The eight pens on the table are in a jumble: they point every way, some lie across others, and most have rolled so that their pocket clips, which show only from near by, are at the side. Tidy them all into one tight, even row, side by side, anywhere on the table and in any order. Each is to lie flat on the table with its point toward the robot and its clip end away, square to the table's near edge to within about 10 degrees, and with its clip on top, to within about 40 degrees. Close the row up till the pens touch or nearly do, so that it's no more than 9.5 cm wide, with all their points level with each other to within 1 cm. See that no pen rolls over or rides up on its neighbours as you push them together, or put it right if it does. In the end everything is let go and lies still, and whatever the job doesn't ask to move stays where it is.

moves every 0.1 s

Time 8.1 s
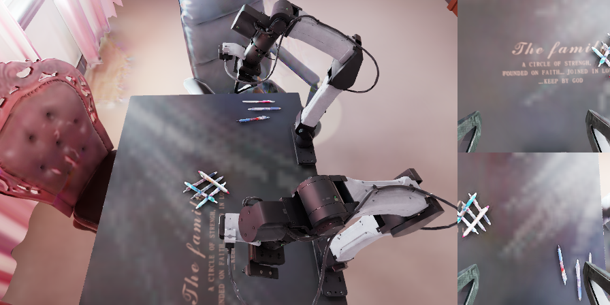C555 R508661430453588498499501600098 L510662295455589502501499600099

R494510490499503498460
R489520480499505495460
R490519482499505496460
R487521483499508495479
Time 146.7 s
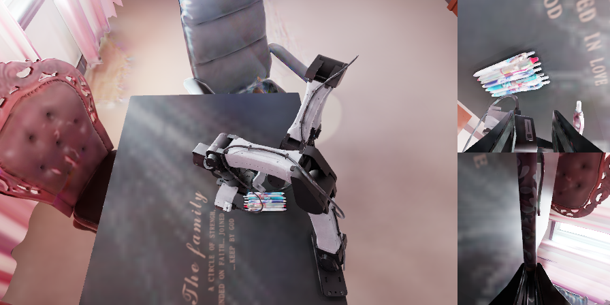C555 R511718390414537534459409496010 L513713357528596509412521543036

hold
R504498494501498502500
R509497488502497504500
R509496486504496506500 L496497512500497499500
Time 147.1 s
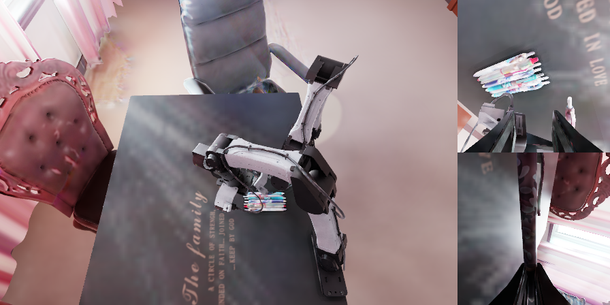C555 R513718387412535532461408493010 L513712357528596509412521542036

R506496488504497507500 L494495522500494499500
R502495494503499507500 L493494525500493498500
R499495496502499506500 L498501525499493497500
R498495497500500505500 L504505523498494496500
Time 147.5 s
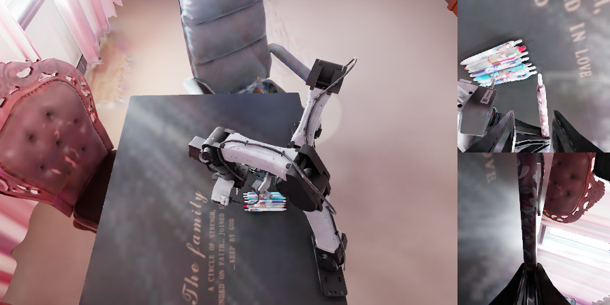C555 R514717385410530531465407489010 L510711363526596512409520536036

R498496498500500504500 L505506521498494496500
R500498499502499503500 L503506519499495497500
R500498499502499502500 L502504517499496498500
R500499500502499502500 L501504515499497498500
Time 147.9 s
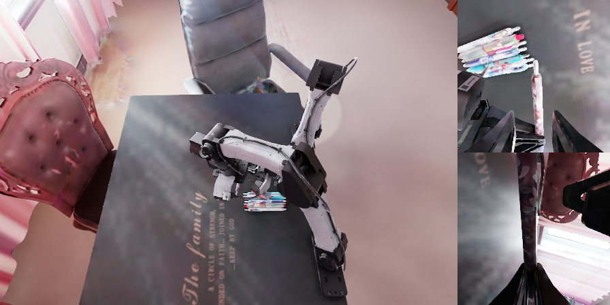C555 R514717384409528530468406489010 L510712367527595512408522532036

R500500501503499502500 L502504515499497498500
R500501501503499502500 L502505515499497498500
R501501502503499501500 L503505514499497498500
R501501503 L503504512
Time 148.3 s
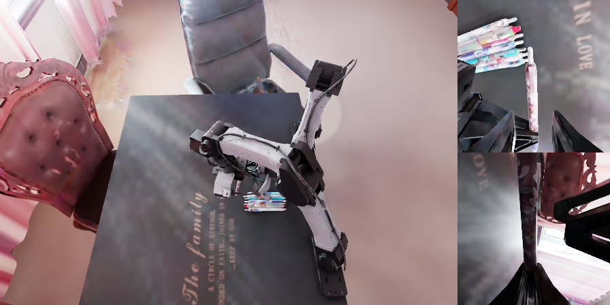C555 R513716383408526529469406488010 L510713370528595512407523529036

R501501503 L503503509
R501501504 L502503508
R501501503 L502503507
L502503507
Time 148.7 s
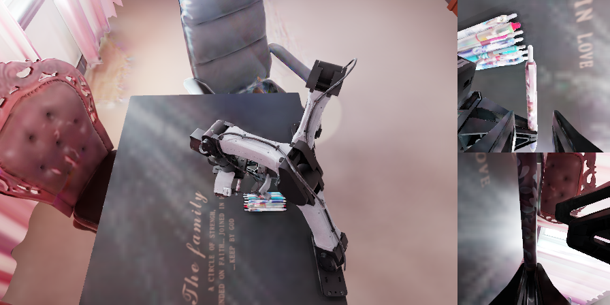C555 R514717384408526529469406486010 L510713371528595512407524528036

L503503505
L502501503
hold
hold
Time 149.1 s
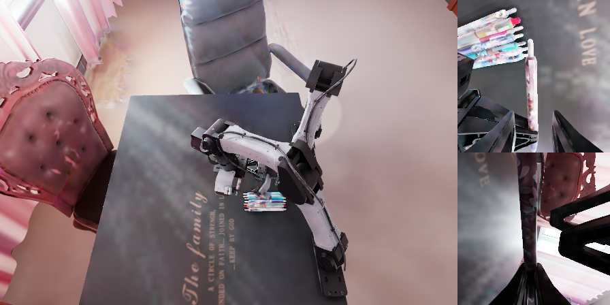C555 R514717384408525529470406486010 L510713372528595512407524528036

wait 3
L502507500
L505513501
L506519502
L507521503
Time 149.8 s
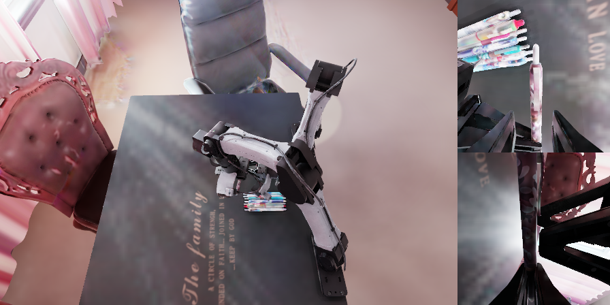C555 R514717384408525529470406486010 L512717372531595511408527528036

L502514504
L499507504502500502500
L497502503503500502500
L498501502
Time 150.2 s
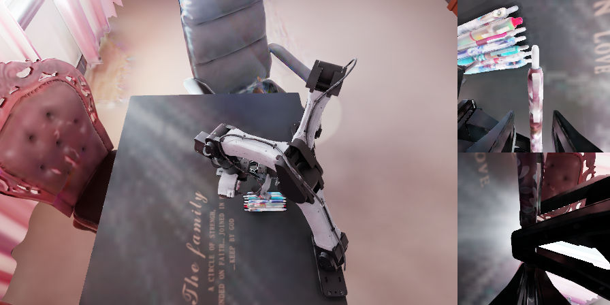C555 R514717384408525529470406486010 L513719373530595511408526528036

L498501501
hold
hold
hold
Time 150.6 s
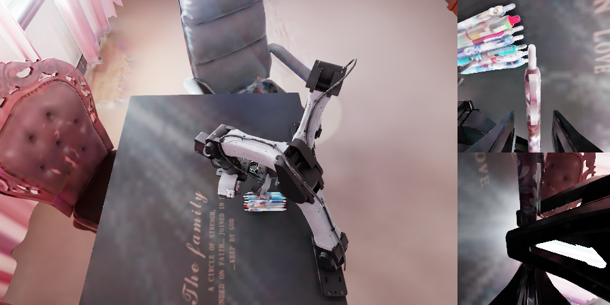C555 R514717384408525529470406486010 L513720373530595512408526528036

L499498500500500501471
L499497500500500501471
L500497500500500501486
L499497499
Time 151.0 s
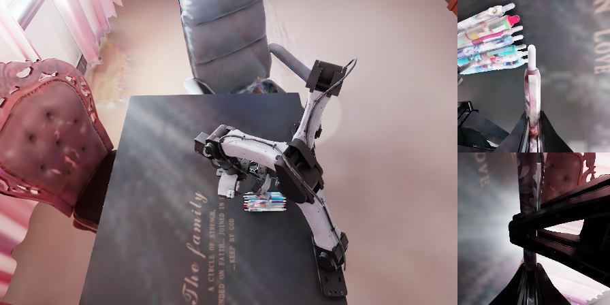C555 R514717384408525529470406486010 L513721373530595512408526528010

L499497499
L499497499
L500497500
L500497500
R500500500500500500516 L499497500
R500500500500500500516 L499497499
R500500500500500500511 L499498499
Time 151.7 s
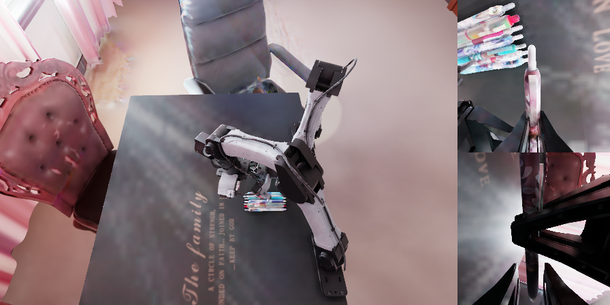C555 R514717384408525529470406486025 L513720373530595512407525528010

L500499500
hold
hold
R510497497
R520494493
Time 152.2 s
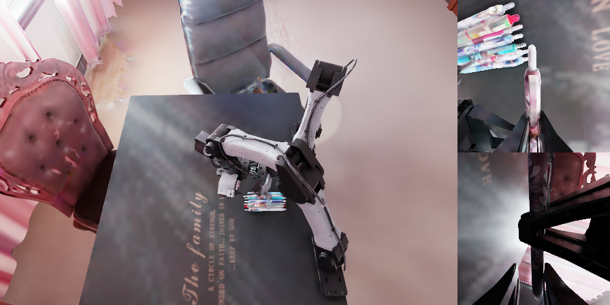C555 R516717383408526529469406486025 L512720373529595513407525528010

R530490489
R535488491
R527493514499508498500
R517494536497512496500
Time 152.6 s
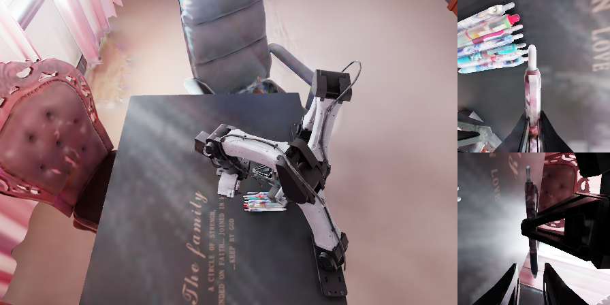C555 R525714377407526525470405490025 L512720373529595513407525528010

R508496552492517492500
R505497555488519489500
R504500553486519487500
R504504549486519486500
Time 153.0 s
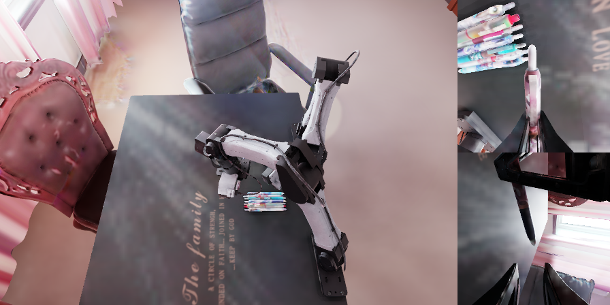C555 R525711392414536536465407511025 L512720373529595513407525528010

R504507545487518485500
R504508542487517484500
R504508538487515483500
R504509535487514483500
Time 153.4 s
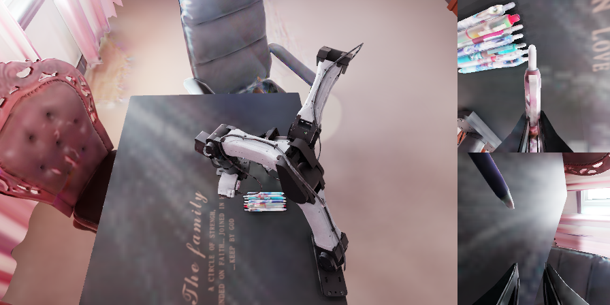C555 R525710406427551544462415535025 L512720373529595513407525528010

R503510530487513482500
R502511527486512482500
R500511522484511483500
R499508517483510484500
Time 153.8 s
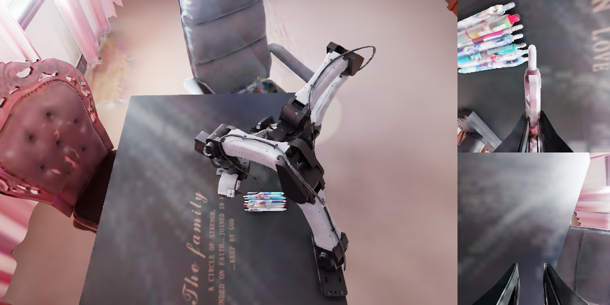C555 R525712418444566549460426554025 L512720373529595513407525528010

R497507511481510485500 L504495498499503503500
R494504506480509486500 L509489497499506505500
R491501503478510488500 L520488496498511510500
R491501501478510488500 L527486498498515515500
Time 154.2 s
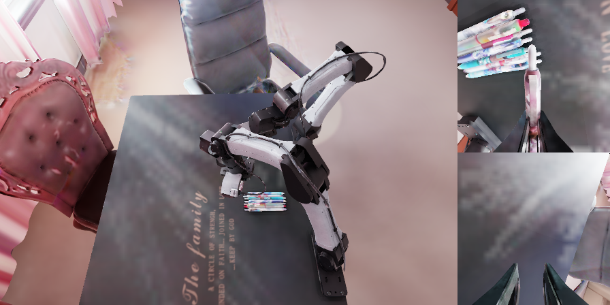C555 R524712425460580545464441573025 L517719372527596508408523532010

R491502499479509488500 L530499499498516518500
R493503497480508488500 L526513501498516519500
R495502494483505491500 L515519501499512516500
R496502493485504492500 L506524504500510514500
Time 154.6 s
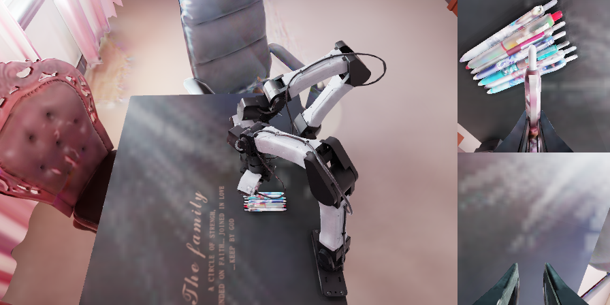C555 R522713427473589536470456585025 L530722370515599500413514546010

R496501492486504494500 L499522506502507513500
R495500493487504494500 L500520506502507512500
R495499493488504495500 L500516506503506511500
R495498493490503496500 L498511507503505510500
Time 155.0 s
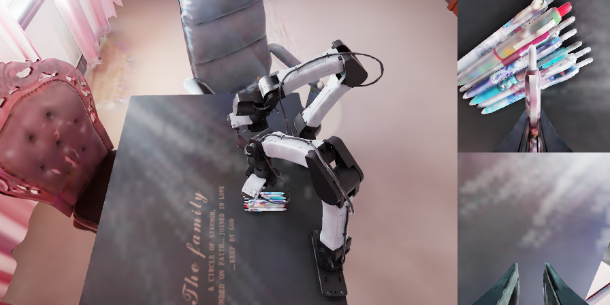C555 R522713427480593530473465590025 L533730369508600497415508552010

R496499494491502497500 L497508507503503508500
R494498494487507495500 L495503507504521506500
R493498494484511493500 L494500506504539505500
R491498492480515491500 L495498504504554503500
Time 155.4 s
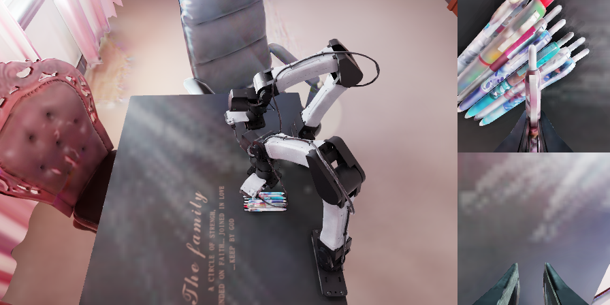C555 R520713427487596524479474594025 L533732370505600498427505568010

R493498488479515491500 L495497503504563503500
R496499485478515490500 L497497503504565502500
R497499482478515490500 L497497502504565502500
R499498484482512492500 L497497503503552502500
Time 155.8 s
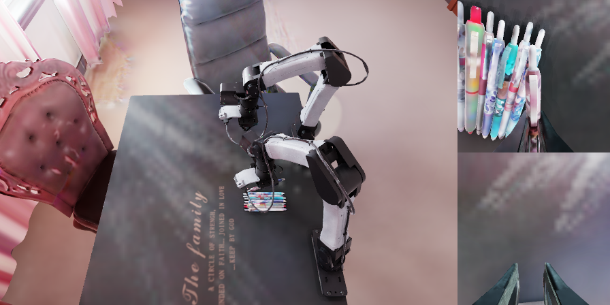C555 R518713425497599510493490599025 L532732370505600498475503597010

R500498486486508495500 L496497503503535503500
R501498489490504497500 L496497503503520503500
R500498492493502498500 L496497503502511503500
R498497494494502499500 L496496503502507503500
